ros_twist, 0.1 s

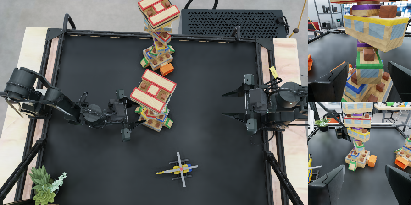R 3 -235 199, 1 94 -33, 100 -1 -1, 57. L -13 40 97, 21 -97 -14, -98 -22 0, 56. Camera -223 -13 959, 28 2 -96, 5 -100 0

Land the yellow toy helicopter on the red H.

right_twist: {linear: {x: 0.000, y: 0.000, z: 0.000}, angular: {x: 0.00, y: 0.00, z: 0.00}}
right_gripper: {position: 0.058}
left_twist: {linear: {x: -0.001, y: 0.021, z: 0.005}, angular: {x: 0.00, y: 0.00, z: 0.00}}
left_gripper: {position: 0.057}
